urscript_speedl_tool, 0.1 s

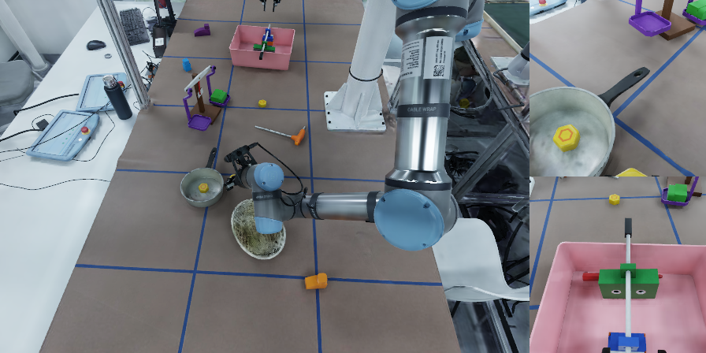R 24 806 1676, -9 82 -56, -99 -1 15, 44. L -108 910 659, -40 75 53, 79 -1 61, 36. Camera 1015, 0 81 59, 100 0 0

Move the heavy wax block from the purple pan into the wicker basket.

speedl(in_tool([0.000, 0.000, 0.000, 0.00, 0.00, 0.00]), a=5) # right
rq_move(127) # right
speedl(in_tool([-0.206, -0.052, -0.153, 0.12, -0.09, -0.10]), a=5) # left
rq_move(255) # left
